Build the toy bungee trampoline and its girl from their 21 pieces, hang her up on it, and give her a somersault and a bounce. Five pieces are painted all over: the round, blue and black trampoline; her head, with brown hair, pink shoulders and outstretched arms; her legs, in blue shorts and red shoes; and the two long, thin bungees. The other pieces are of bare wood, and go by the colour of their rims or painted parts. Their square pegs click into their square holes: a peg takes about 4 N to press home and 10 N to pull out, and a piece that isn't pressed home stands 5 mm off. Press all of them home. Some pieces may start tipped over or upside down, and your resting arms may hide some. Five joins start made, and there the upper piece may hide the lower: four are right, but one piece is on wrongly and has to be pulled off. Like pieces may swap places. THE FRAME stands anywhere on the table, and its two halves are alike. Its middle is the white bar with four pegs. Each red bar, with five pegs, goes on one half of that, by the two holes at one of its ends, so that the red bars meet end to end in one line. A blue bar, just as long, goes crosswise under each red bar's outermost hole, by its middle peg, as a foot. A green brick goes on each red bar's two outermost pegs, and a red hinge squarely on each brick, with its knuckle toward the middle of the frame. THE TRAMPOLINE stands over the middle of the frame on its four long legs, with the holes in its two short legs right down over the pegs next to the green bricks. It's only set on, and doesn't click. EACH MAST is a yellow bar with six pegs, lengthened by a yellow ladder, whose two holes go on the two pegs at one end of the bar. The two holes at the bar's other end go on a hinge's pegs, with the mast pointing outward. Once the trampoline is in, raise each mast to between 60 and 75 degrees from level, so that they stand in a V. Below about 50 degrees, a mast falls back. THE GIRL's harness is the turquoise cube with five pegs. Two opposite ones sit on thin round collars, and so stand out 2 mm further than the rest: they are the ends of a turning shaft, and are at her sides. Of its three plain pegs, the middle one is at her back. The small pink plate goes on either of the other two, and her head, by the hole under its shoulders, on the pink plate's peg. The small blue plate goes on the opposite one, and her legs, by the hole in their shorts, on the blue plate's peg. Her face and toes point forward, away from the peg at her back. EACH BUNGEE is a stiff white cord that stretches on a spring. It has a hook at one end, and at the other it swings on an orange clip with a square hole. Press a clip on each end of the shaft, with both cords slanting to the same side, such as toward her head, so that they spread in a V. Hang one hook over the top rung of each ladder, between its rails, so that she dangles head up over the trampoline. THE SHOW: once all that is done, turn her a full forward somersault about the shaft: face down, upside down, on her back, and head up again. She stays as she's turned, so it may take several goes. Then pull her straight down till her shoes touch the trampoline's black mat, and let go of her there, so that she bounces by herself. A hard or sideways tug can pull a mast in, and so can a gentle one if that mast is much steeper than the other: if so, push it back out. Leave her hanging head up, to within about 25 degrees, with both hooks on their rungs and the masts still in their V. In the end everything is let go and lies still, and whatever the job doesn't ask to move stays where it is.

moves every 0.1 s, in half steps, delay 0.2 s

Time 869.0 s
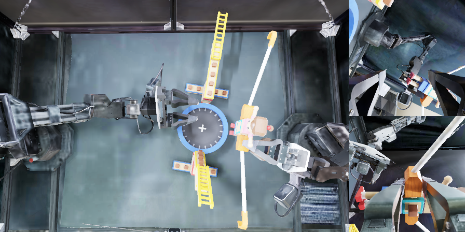C583 R535629251403497525502400497021 L515662276600501500499585447061

L508530570529492501500
L508530570529492501500
L507530569528492503500
L505532571528492503500
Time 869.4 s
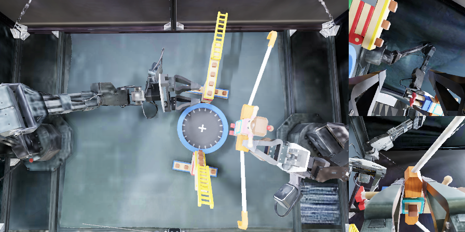C583 R535629251403497525502400497021 L517667289600501506502592461061

L504530570528492503500
L502530568528492503500
L502530568528492503500
L501532570528492506500
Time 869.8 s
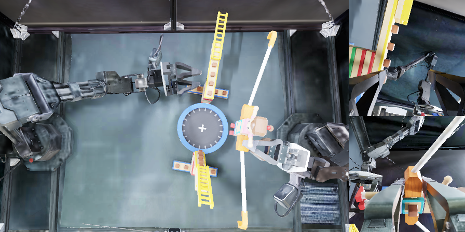C583 R535629251403497525502400497021 L518673303599501513502597476061

L499532569526494504500
L519528563524494505500
L534526555522496504500
L539518541518498503500
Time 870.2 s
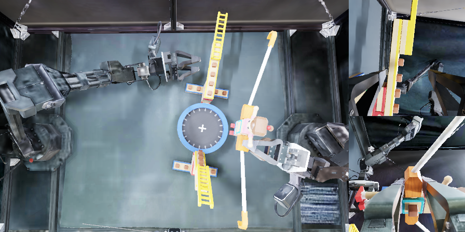C583 R535629251403497525502400497021 L518679317598501518500600490061

L544510522510500503500
L543502512507500500500
L540498502
L535496496
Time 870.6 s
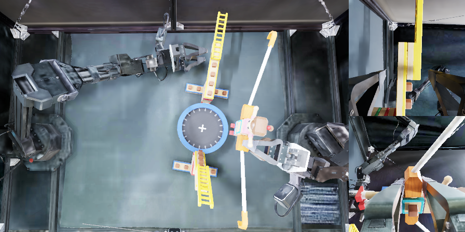C583 R535629251403497525502400497021 L525683325598501521499600497061

L533492489
L528494488
L525492489
L524492488
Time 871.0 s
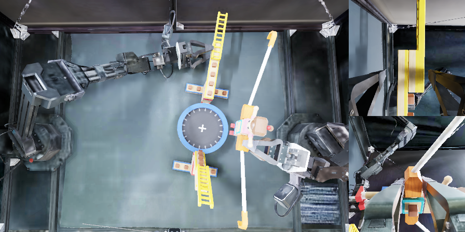C583 R535629251403497525502400497021 L529683327598501522499600499061

L523494489
L523492489
L517490487
L511490485
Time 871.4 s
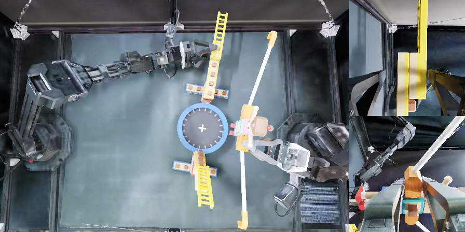C583 R535629251403497525502400497021 L532683328598501522499600499061

L509492484
L509492484
L508492486
L506492485
L506492485
L507490487
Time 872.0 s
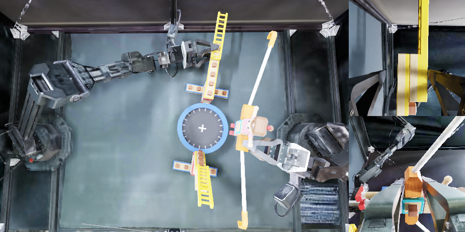C583 R535629251403497525502400497021 L534683328598501522499600499061

L505490489
L504490491
L504490491
L504490491
L503490492
L502490494
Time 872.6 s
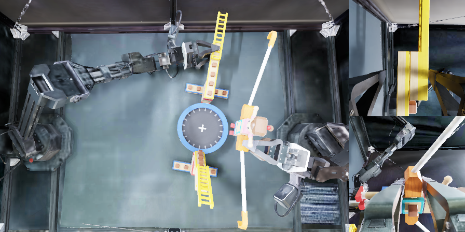C583 R535629251403497525502400497021 L534683327598501521499600499061

L500492500
L499492502
L499492502
L499492502
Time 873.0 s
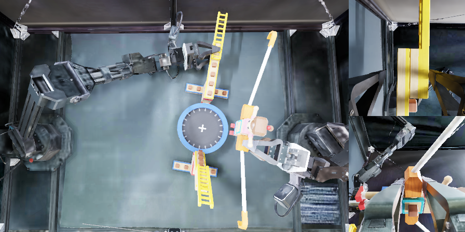C583 R535629251403497525502400497021 L534683326598501521499600499061

L499492502
L499494502
L499496502
hold
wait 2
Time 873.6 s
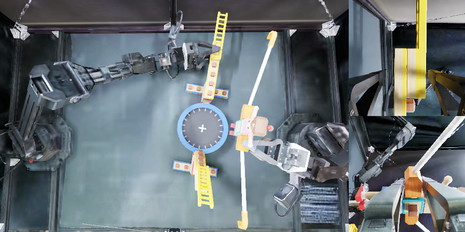C583 R535629251403497525502400497021 L535682326598501520499600499061

hold
L499476494510504500500
L497454490520508500500
L496442485530510497500
L493450485534512495500
L493452483536514494500
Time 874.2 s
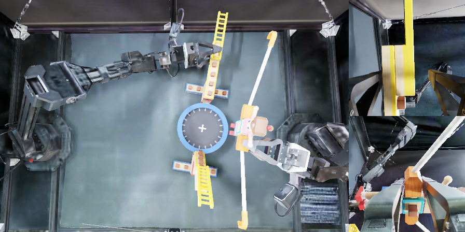C583 R535629251403497525502400497021 L535677324599499517500600508061

L492452480536514494500
L493452475537512497500
L493452473537512497500
L492456467537514497500
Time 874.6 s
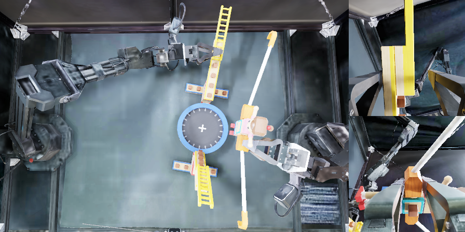C583 R535629251403497525502400497021 L534669321599494508504595530061

L492460467537514500500
L491464464537512500500
L491466461537512500500
L492470460536512501500
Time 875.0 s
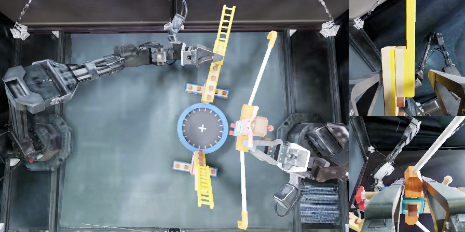C583 R535629251403497525502400497021 L533662316600492499508587549061

L492472457538510503500
L492474453538510503500
L493478448536510504500
L495486449534510505500
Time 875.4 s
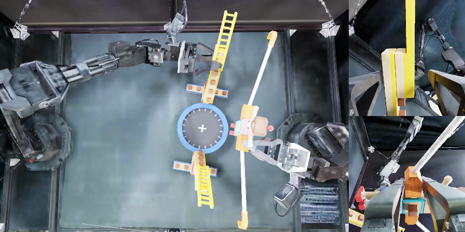C583 R535629251403497525502400497021 L531655309599494489512570570061

L495492452529508504500
L497494460524506505500
L497500466518504503500
L498502472514502501500
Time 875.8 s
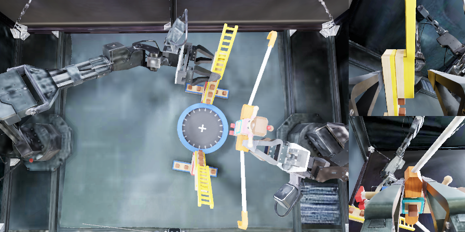C583 R535629251403497525502400497021 L530652301599499484515554583061

L500506476510500500500
L501506478508500499500
L501506478507500500500
L501506478507500500500
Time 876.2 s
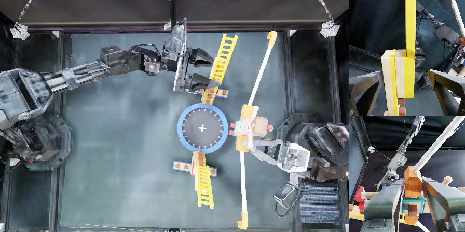C583 R535629251403497525502400497021 L529650297598500483516544589061

L500506483
L501506488
L503510492
L504510495
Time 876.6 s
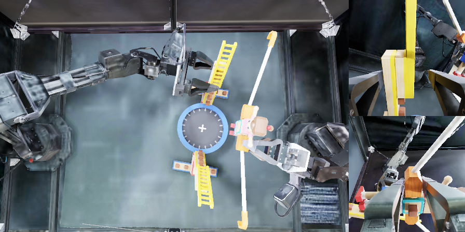C583 R535629251403497525502400497021 L528650295598500483516539591061

L504510495
L504510495
L504510495
L504510495
L502510497
L502508497
L501508498
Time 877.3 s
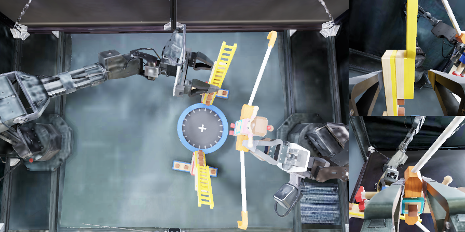C583 R535629251403497525502400497021 L529650294599500483516539591061

L501508498
L500508500
L501508498
L501508498
L501508498
L502506501
L502506501
L502506501
L502506501
L502506501
L502506501
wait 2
